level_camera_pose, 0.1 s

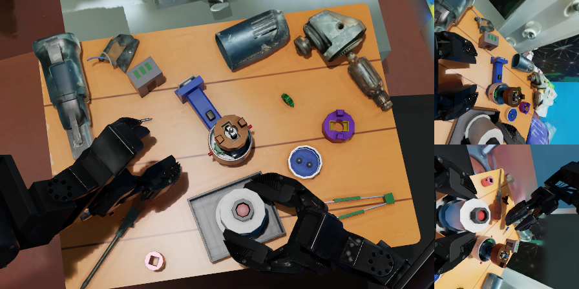R 28 942 85, -79 51 36, 41 -1 91, 65. L -91 932 181, 48 73 48, 67 5 -74, 48. Camera 1016, 0 98 19, 100 0 0
R507735271421551536541499591065 L477733295548573548567505426048

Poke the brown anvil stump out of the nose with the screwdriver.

R507735271421551536541499591052 L477733293539580546576500435044
